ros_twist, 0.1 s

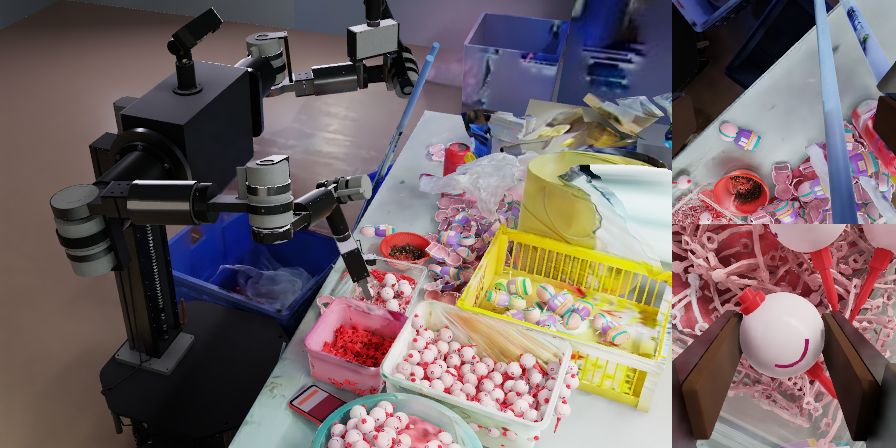R 476 -54 56, 34 6 -94, 52 -84 14, 31. L 306 495 360, 2 1 -100, 66 75 2, 74. Camera 921 -1469 1271, -29 77 -56, 94 35 0

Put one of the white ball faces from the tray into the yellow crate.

right_twist: {linear: {x: -0.013, y: 0.005, z: 0.054}, angular: {x: 0.00, y: 0.00, z: 0.00}}
right_gripper: {position: 0.019}
left_twist: {linear: {x: 0.000, y: 0.000, z: 0.000}, angular: {x: 0.00, y: 0.00, z: 0.00}}
left_gripper: {position: 0.074}
